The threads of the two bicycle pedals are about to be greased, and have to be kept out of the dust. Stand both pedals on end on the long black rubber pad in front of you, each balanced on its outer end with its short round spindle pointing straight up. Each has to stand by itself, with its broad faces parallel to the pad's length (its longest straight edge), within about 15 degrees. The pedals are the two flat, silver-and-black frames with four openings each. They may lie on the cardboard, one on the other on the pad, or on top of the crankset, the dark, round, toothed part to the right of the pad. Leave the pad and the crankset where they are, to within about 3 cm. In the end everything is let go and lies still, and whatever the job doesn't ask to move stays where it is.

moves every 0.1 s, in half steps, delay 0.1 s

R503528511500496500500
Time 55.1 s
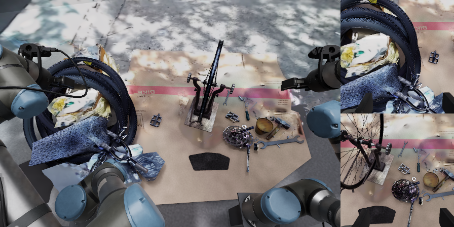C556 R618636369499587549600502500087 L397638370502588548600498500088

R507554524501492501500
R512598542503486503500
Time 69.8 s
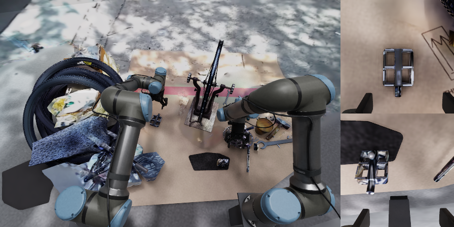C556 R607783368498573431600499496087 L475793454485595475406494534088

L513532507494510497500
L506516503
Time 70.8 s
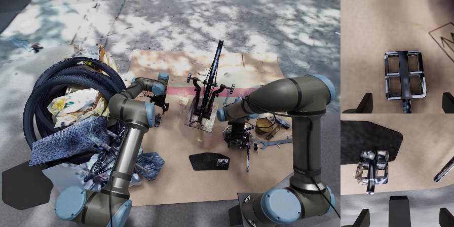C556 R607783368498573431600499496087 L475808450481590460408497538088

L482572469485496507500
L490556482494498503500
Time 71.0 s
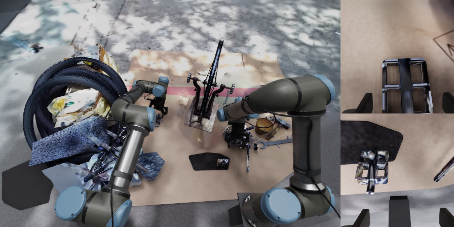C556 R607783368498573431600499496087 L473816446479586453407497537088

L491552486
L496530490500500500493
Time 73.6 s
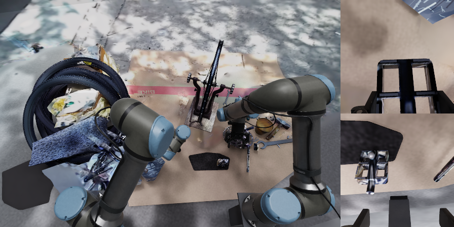C556 R607783368498573431600499496087 L506782384481591536405474517075

L635538444568486479490
L636548454567488473490
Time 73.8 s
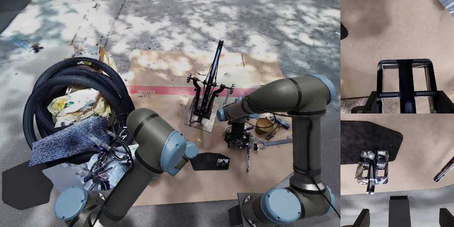C556 R607783368498573431600499496087 L518785378484583554403477508075

L635550452563492472490
L614556457549496475490
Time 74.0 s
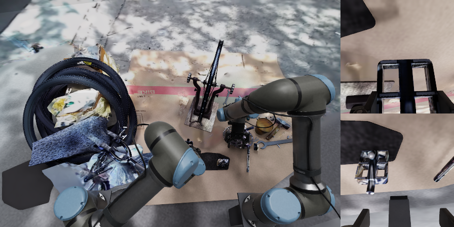C556 R607783368498573431600499496087 L530789374489571570401484500075

L597558460535498481490
L571562463521498490490
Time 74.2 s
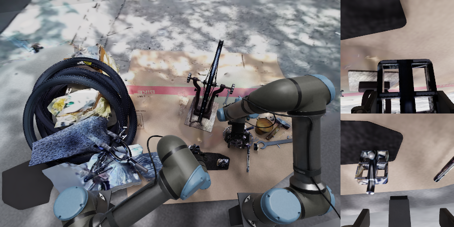C556 R607783368498573431600499496087 L541794371493560580400492497075

L564564462514498494490
L543556470506498497490
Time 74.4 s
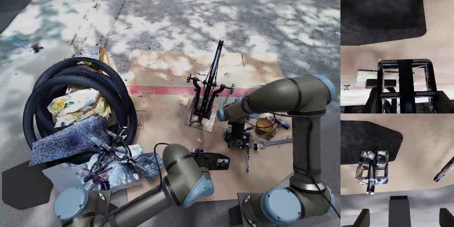C556 R607783368498573431600499496087 L547799367494555583400495496075

L534546477
L515524487
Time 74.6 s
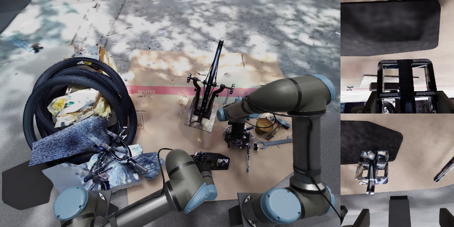C556 R607783368498573431600499496087 L551805365494554584400496495075

L508510494
hold
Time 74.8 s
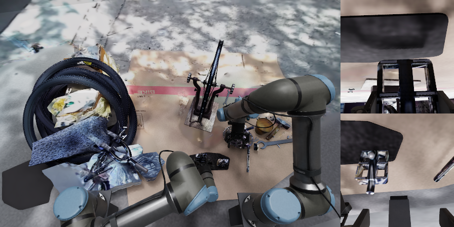C556 R607783368498573431600499496087 L553807364494554584400497495075

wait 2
L500514500
L500526500
L500532500
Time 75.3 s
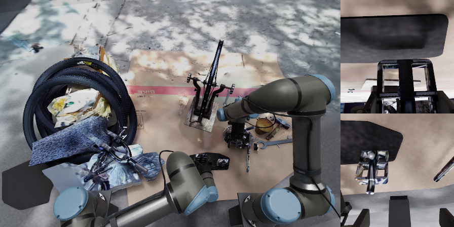C556 R607783368498573431600499496087 L553808364494554584400497495075

L500526500
L500518500
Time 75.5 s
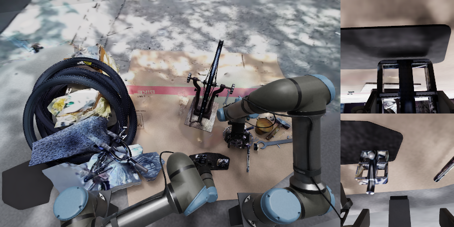C556 R607783368498573431600499496087 L553811364494554584400496495075

L500514500
L500506500
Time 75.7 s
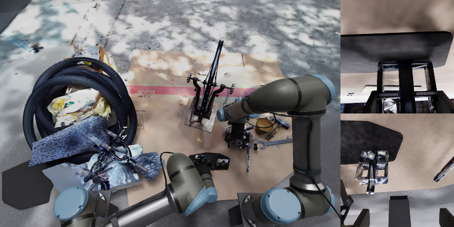C556 R607783368498573431600499496087 L553812364494554584400496495075

hold
hold
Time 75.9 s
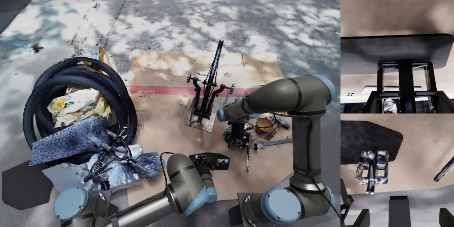C556 R607783368498573431600499496087 L553813364494554584400497495075

hold
L500500500500500500514
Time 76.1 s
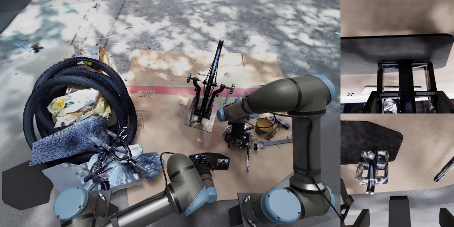C556 R607783368498573431600499496087 L553813364494554584400497495075

L500500500500500500513
L500500500500500500513
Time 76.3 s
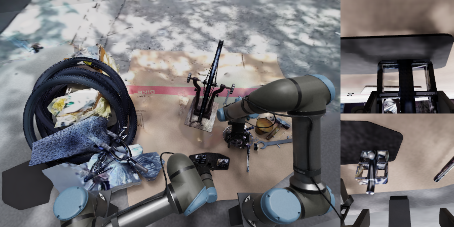C556 R607783368498573431600499496087 L553813364494554584400497495078

L500500500500500500507
L501482482
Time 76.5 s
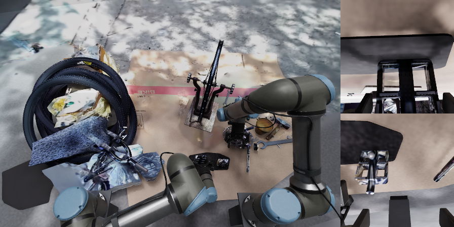C556 R607783368498573431600499496087 L553813364494554584400497495088

L502466463
L505434446
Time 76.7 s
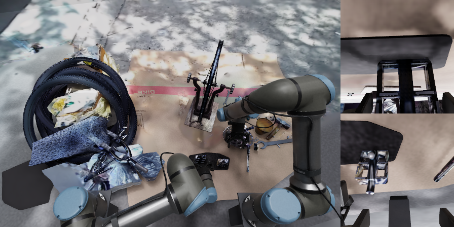C556 R607783368498573431600499496087 L552812362494554584400496495087

L506416445
L506410450
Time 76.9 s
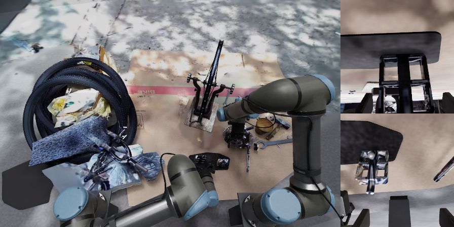C556 R607783368498573431600499496087 L553806357494554584400496495087

L505420457
L504438470
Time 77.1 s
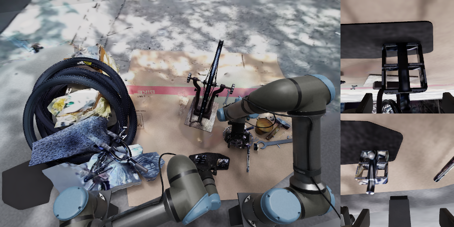C556 R607783368498573431600499496087 L553799353494554584400496495087

L504452476
L503474489
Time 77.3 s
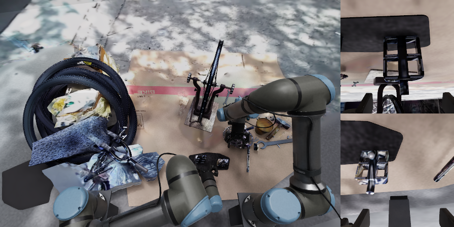C556 R607783368498573431600499496087 L553794350494554584400496495087

L503486494
L500496500
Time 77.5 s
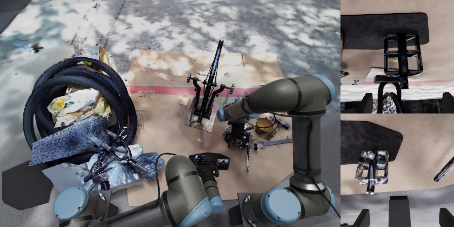C556 R607783368498573431600499496087 L553792349494554584400496495087

L500496500
L501496501
L501496501
L501496501
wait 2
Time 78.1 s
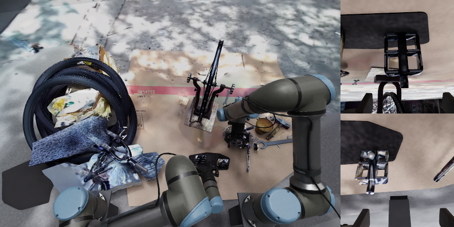C556 R607783368498573431600499496087 L554791349494554584400497495087

hold
hold
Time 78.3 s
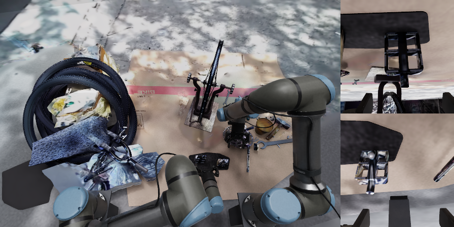C556 R607783368498573431600499496087 L554791349494554584400497495087

hold
hold
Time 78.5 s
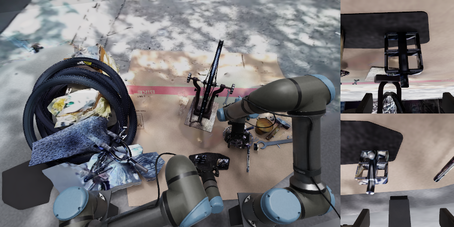C556 R607783368498573431600499496087 L554791349494554584400497495087

hold
hold
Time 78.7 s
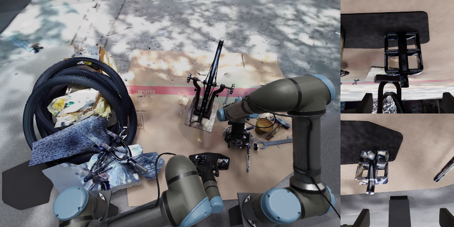C556 R607783368498573431600499496087 L554791349494554584400497495087

hold
hold
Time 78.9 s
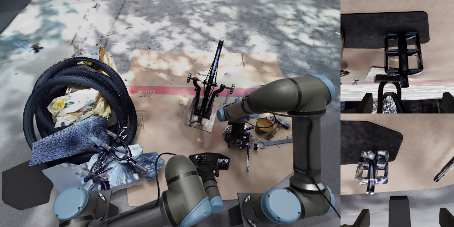C556 R607783368498573431600499496087 L554791349494554584400497495087

hold
hold
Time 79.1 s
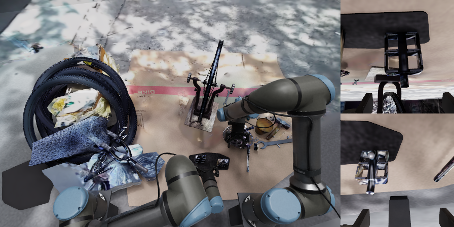C556 R607783368498573431600499496087 L554791349494554584400497495087

hold
hold
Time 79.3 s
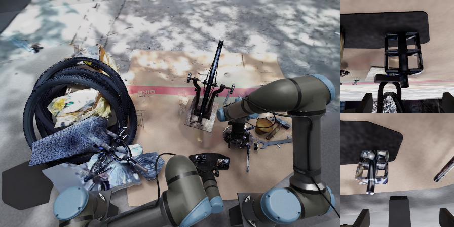C556 R607783368498573431600499496087 L554791349494554584400497495087

done
